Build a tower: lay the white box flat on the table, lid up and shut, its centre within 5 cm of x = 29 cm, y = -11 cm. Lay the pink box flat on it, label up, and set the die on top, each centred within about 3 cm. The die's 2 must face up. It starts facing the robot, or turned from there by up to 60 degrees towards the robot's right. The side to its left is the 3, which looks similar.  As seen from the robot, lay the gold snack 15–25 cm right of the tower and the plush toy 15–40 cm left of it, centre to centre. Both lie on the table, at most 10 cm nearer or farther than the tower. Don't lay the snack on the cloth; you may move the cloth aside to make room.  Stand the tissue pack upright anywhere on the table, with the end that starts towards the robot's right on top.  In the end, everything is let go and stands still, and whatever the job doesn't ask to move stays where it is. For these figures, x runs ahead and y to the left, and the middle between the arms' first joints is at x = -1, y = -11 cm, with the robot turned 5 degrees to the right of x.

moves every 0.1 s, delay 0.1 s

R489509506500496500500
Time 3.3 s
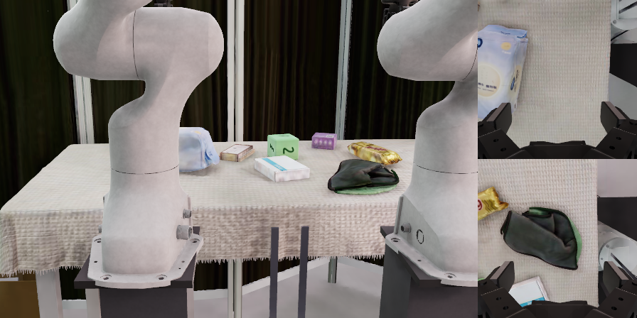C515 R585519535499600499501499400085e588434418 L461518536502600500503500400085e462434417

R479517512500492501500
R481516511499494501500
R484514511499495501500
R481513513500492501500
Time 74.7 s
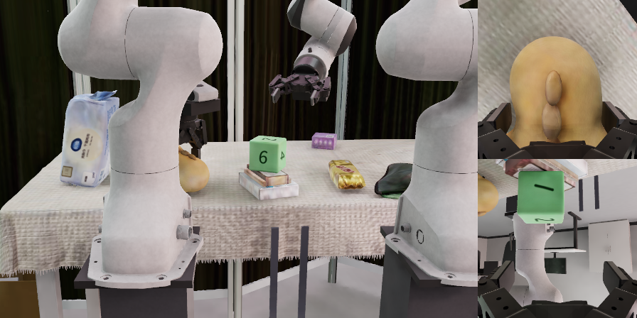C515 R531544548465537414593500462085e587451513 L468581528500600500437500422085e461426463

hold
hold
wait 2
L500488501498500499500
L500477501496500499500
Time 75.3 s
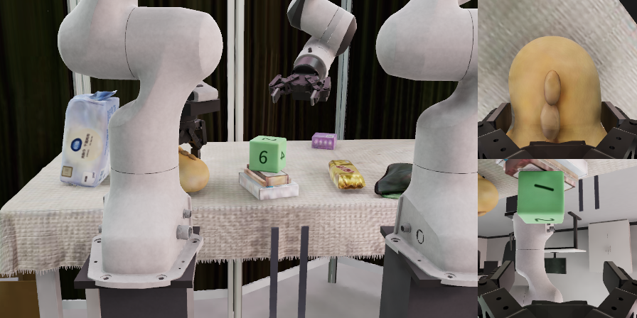C515 R531544548465537414593500462085e587451513 L468580528500600500437500422085e461426461

L500457503494500499500
L500448504492500499500
L499444507491500499500
L499445510491500499500
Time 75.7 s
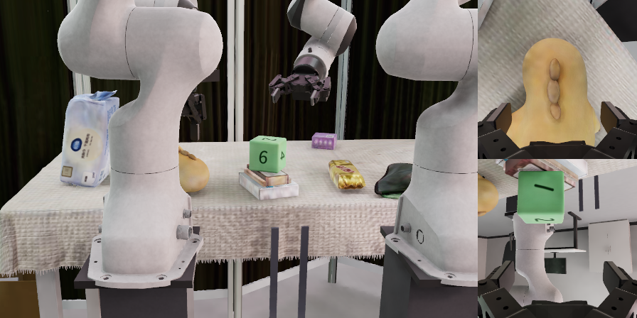C515 R531544548465537414593500462085e587451513 L468563530501600491437494422085e457426445

L500470507494500499500
L501492502
L501507498
L501504500
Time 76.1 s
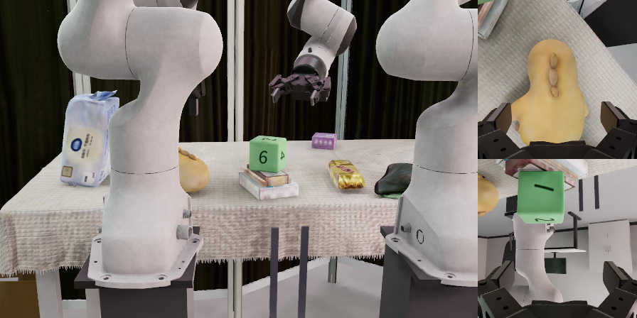C515 R531544548465537414593500462085e587451513 L467552532501599485437488423085e456427440

L501499501
hold
hold
hold
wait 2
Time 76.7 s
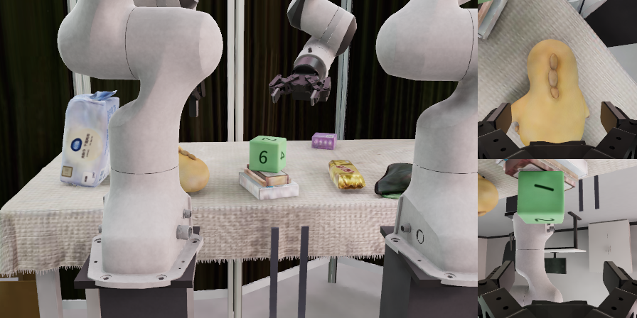C515 R531544548465537414593500462085e587451513 L467552532501599485437489423085e456427440

hold
hold
hold
hold
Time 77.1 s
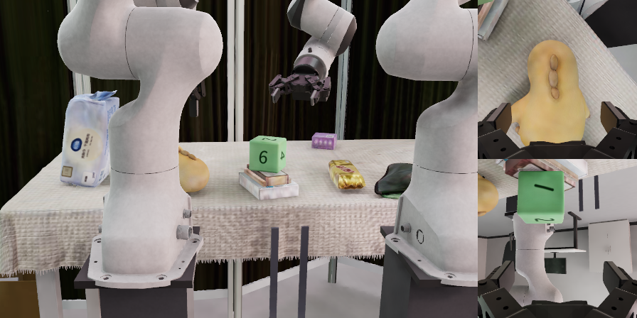C515 R531544548465537414593500462085e587451513 L467552532502599485437489423085e456427440

hold
hold
hold
hold
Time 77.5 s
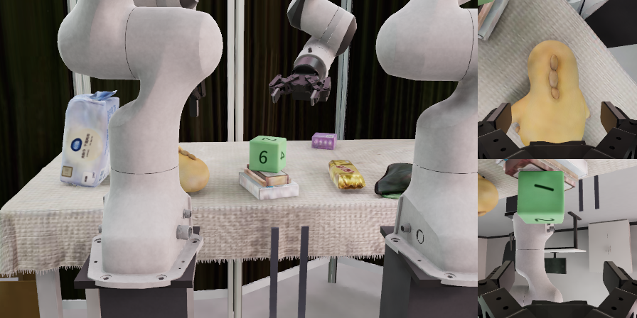C515 R531544548465537414593500462085e587451513 L467552532502599485437489423085e456427440

done
